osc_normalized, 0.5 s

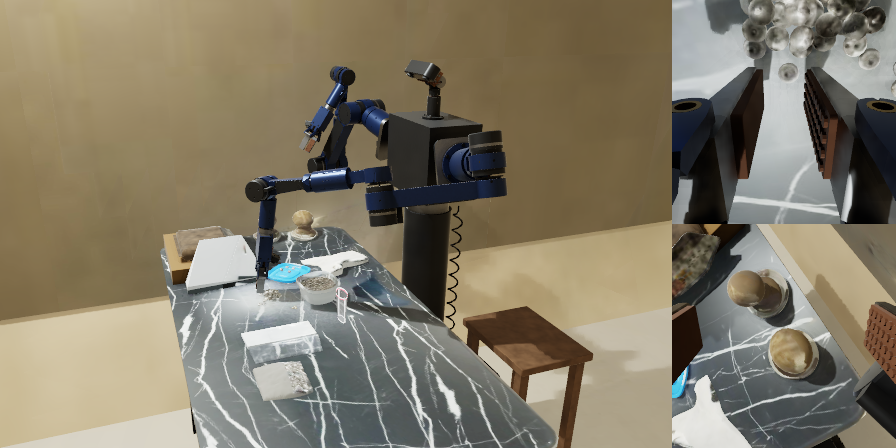R 233 -503 325, 55 1 -83, -51 -78 -35, 74. L 546 28 31, 14 -1 -99, 14 99 1, 20. Camera 894 1678 847, -32 -88 -34, -94 34 0

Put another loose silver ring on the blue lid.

[0.000, 0.000, 0.000, 0.000, 0.000, 0.000, -0.98, 0.012, 0.004, -0.076, -0.002, -0.014, 0.003, 0.48]
